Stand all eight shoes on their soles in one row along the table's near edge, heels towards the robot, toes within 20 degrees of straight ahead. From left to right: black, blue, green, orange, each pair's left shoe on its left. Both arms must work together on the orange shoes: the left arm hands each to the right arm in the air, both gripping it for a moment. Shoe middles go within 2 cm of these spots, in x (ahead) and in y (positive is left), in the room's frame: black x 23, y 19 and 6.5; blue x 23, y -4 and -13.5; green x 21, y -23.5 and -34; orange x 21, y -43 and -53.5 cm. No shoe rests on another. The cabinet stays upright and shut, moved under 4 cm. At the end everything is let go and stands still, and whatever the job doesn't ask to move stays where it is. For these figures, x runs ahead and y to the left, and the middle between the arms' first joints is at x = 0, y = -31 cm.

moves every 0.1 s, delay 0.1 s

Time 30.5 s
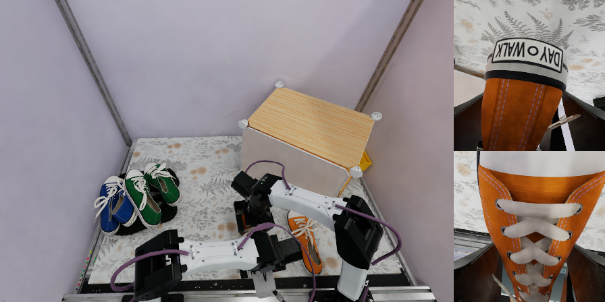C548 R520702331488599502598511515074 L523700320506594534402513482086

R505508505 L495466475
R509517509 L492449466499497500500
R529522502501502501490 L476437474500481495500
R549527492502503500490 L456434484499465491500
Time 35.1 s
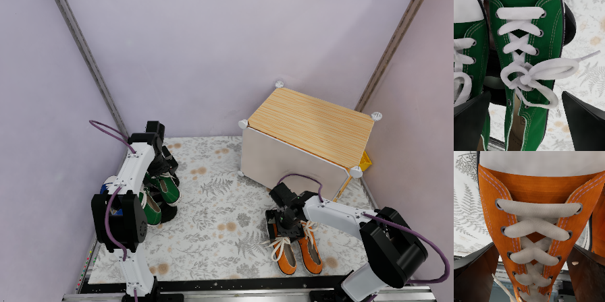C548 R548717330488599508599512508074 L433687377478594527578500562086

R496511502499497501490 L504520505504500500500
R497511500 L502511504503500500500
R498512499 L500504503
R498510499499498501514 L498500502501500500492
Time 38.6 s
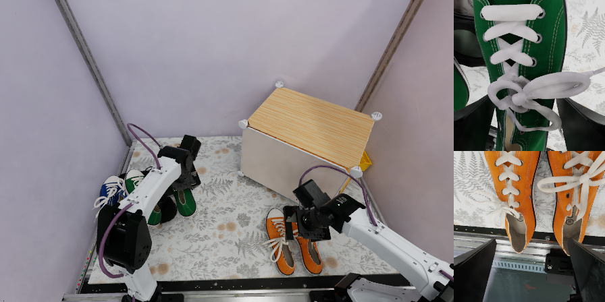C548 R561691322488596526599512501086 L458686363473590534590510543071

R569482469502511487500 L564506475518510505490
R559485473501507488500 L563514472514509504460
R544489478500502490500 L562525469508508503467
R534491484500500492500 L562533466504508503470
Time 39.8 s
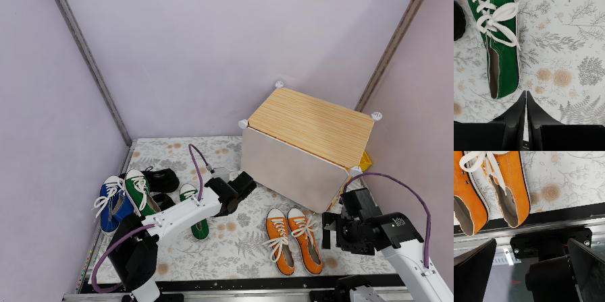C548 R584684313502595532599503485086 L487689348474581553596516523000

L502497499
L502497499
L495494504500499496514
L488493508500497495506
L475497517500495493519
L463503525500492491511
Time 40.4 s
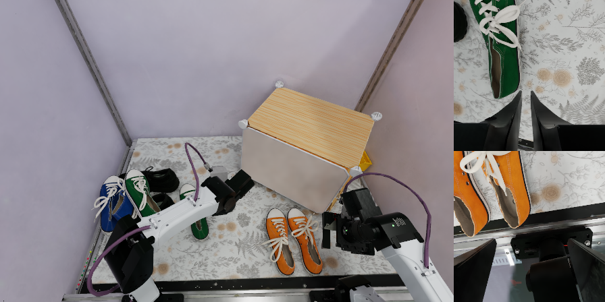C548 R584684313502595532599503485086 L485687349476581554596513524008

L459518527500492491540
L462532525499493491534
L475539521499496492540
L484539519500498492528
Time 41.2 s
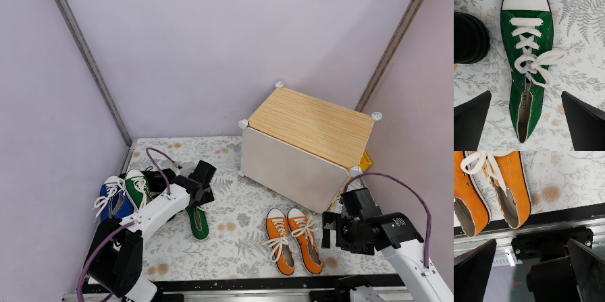C548 R584684313502595533599504484086 L465697359477583551593502538085

L504511504500501497500
L503511502
L501512501
L501512500
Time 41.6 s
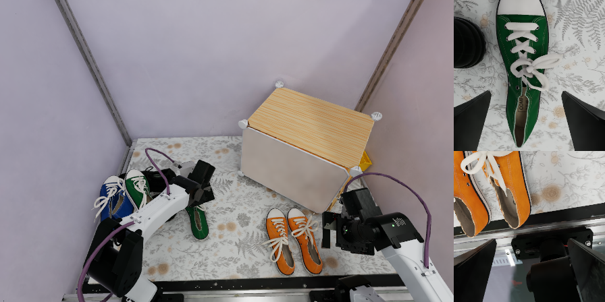C548 R584684313502594533599504484086 L466697360479582553593500537085

L500512500
L500509500
L501506500
L500505500
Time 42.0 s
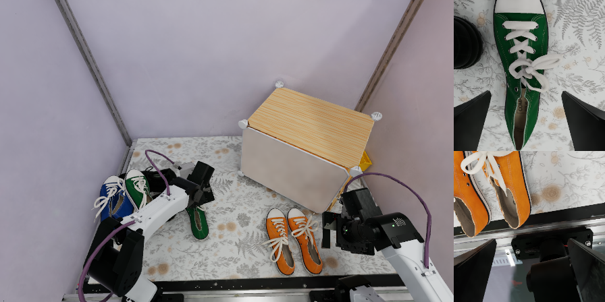C548 R584684313502594533599504484086 L466699360481583552593499537085

L500503499
hold
hold
hold
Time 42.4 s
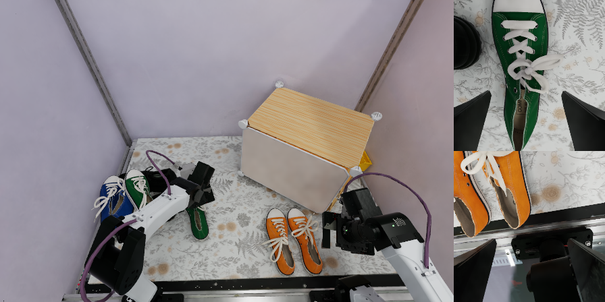C548 R584684313502594533599504484086 L466700361481583552593499537085

hold
L499511500498500501500
L498522500497500501500
L498533500496500501500
L498538500496500500500
L501533502
L503527505
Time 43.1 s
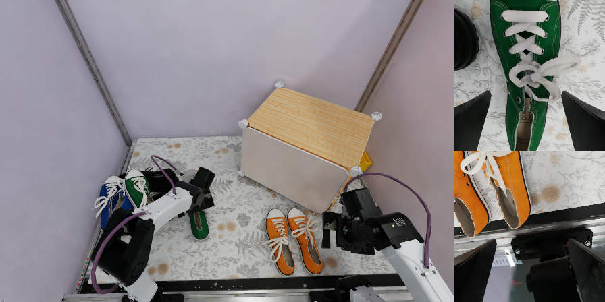C548 R584684313502594533599504484086 L465710359479586546593503537085

L503521506503501498500
L503518506503501498500
L502510505503500499500
L502504504
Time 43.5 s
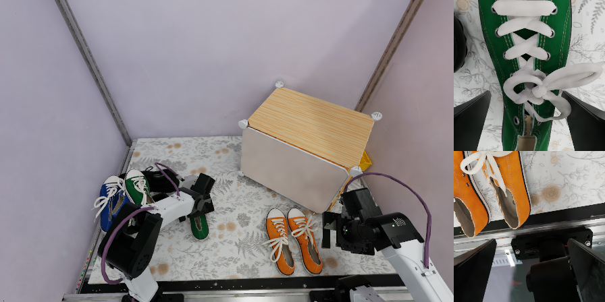C548 R584684313502594533599504484086 L465718358479586546593503537085

L502499504502500499492
L501498503501500499492
L501498502501500500494
L500499502
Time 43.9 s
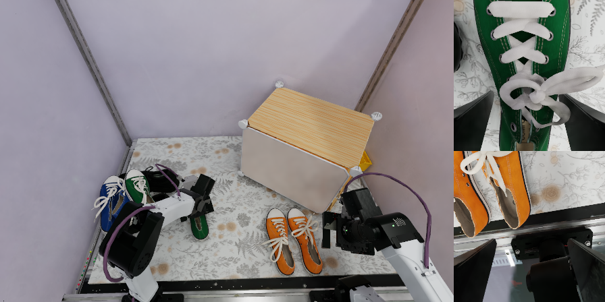C548 R584684313502594533599503484086 L465719359480586547593502537078

L500499502
L500499501
L500499501500500500490
L500499501500500500490
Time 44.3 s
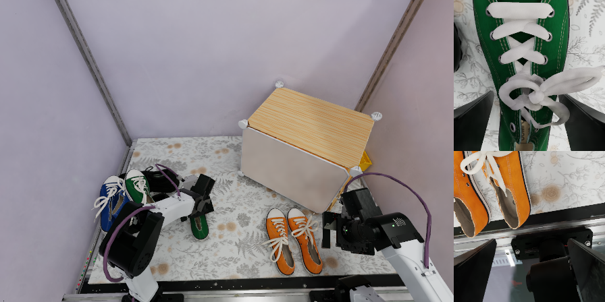C548 R584684313502594533599504484086 L465719359480586547593502537077

L500499501500500500493
hold
hold
hold
L499499500500500500460
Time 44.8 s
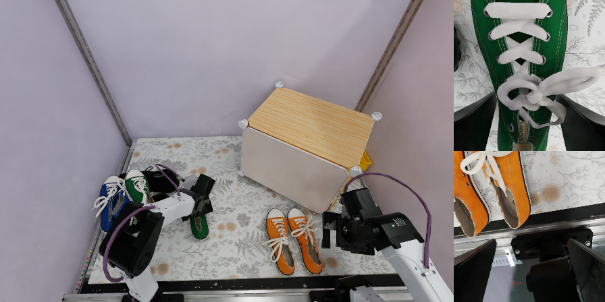C548 R584684313502594533599504484086 L465719359480586547593501536069

L499499500500500500460
L499499500500500500460
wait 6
L499489500
L499480500
L508468495500501500490
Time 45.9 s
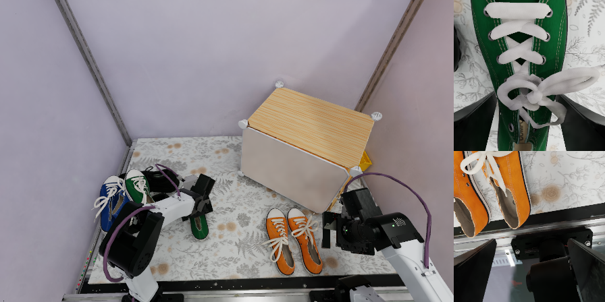C548 R584684313502594533599503484086 L465719359480586547593502536069

L516456490500502500490
L540459481502506499490
L562465475506509497490
L575476468506511497490
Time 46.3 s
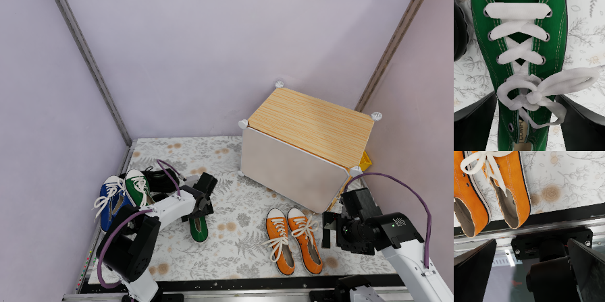C548 R584684313502594533599504484086 L469714354480588543595506532069

L575483464506509497490
L571485468506507498490
L570487471507505498490
L565491474506504499490
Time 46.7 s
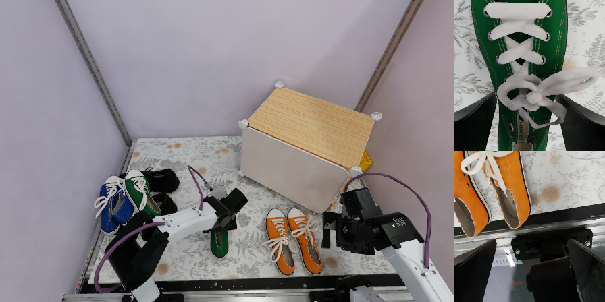C548 R584684313502594533599504484086 L492712341490588546599504514069

L560492474506503498490
L550490480506502498490
L543489484506501498490
L532488491506500498490
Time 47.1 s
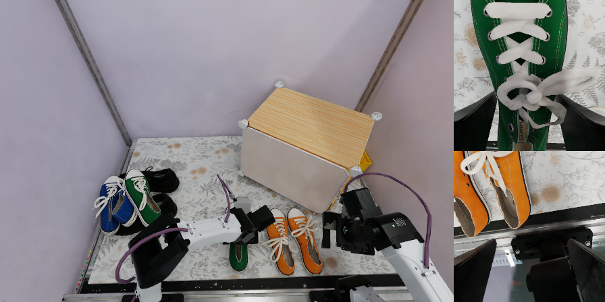C548 R584684313502594533599504484086 L510714331495589546600504504069

L526488495506499499490
L517488500506498499490
L512487503506497499490
L509487505506497498490
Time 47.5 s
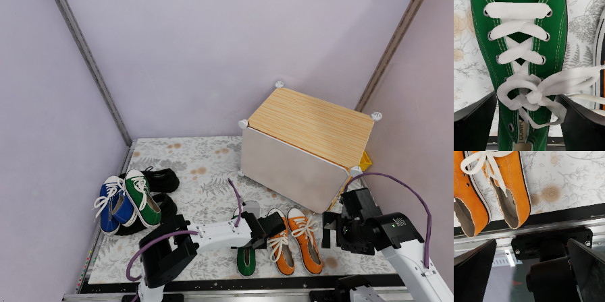C548 R584684313502594533599504484086 L516714328496589546600504502069

L507487505506497498490
L508487505506497498490
L508487505506497498490
L508488505506498498490
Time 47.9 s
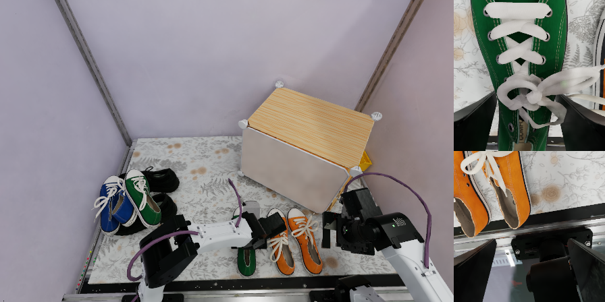C548 R584684313502594533599504484086 L516714328495588547600504503069

L506491504504499499490
L502496502
L500498501
hold
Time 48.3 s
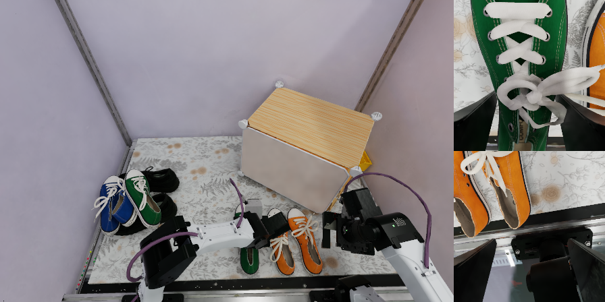C548 R584684313502594533599504484086 L518711329496586551600502504069

hold
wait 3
L506509500500500499490
L510518500
L510523500
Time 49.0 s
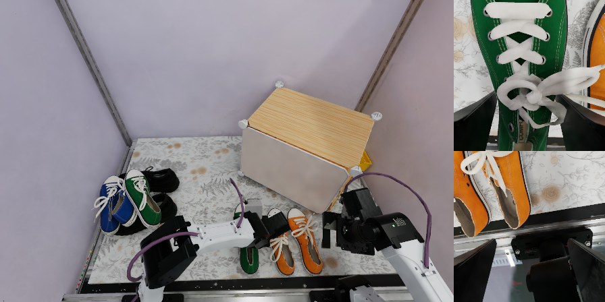C548 R584684313502594533599504484086 L518711329495586551600504505069

L510524501
L507515502501500496490
L503509501501500497490
L499509500
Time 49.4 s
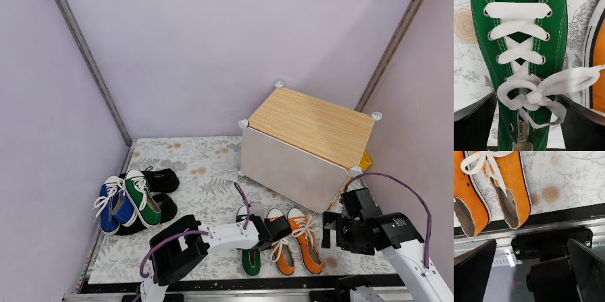C548 R584684313502594533599504484086 L521717330495586550600504504069

L496511498
L495512498
L494513498
L493513497499500501514
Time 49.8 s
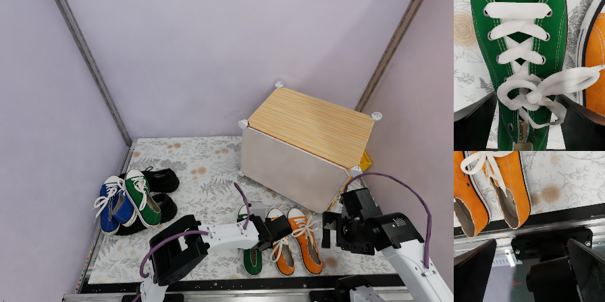C548 R584684313502594533599504484086 L522716330497586551600502504069

L492513497499500501514
L492513497499500502513
L491513495
L490514494497500502500
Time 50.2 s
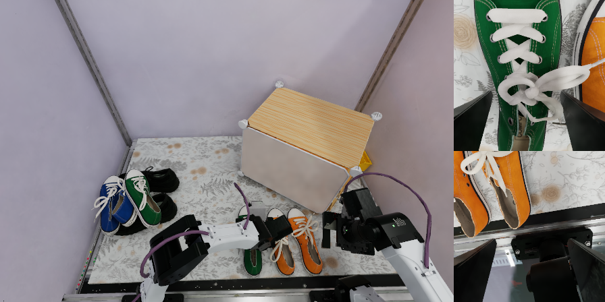C548 R584684313502594533599504484086 L522716331497585553600501504082

L490513494497500502500
L493510495497500502500
L498493497
L499481497
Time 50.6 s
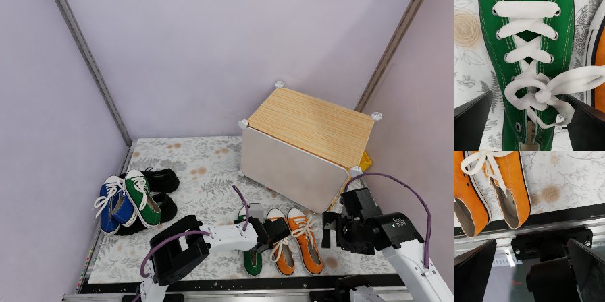C548 R584684313502594533599504484086 L520719330496585552600502505082

L497459498
L495438499498499501500
L477424506499496503500
L459418513500493505500
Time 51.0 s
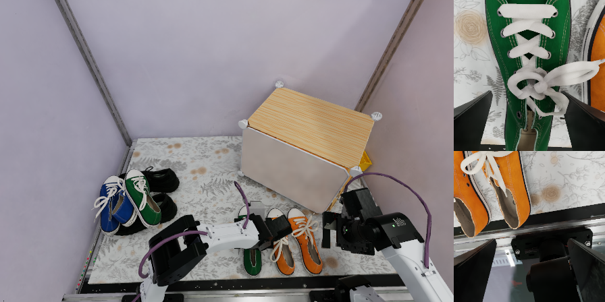C548 R584684313502594533599504484086 L520713330494586551600504505082

L434433522500489509500
L417449528500487513500
L409462529500487516500
L408468528500488518500
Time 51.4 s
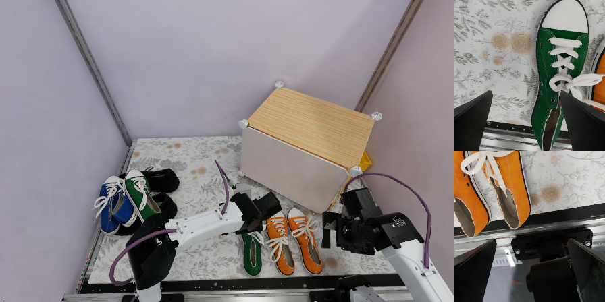C548 R584684313502594533599504484086 L502693338483585550598509519082

L407471525499488519500
L406473524499489519500
L407473524499489519500
L407472523499489519500
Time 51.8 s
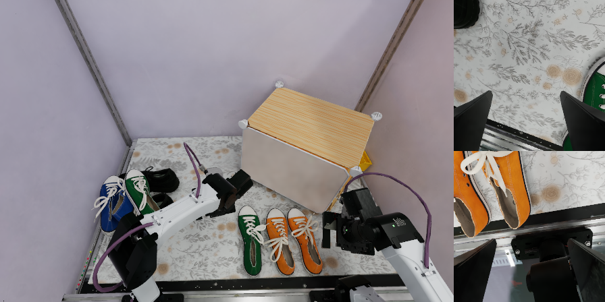C548 R584684313502594533599504484086 L479688347466582546592520533082

L409470524499490519500
L411470524499490518500
L417468524499491517500
L424465524501492515500
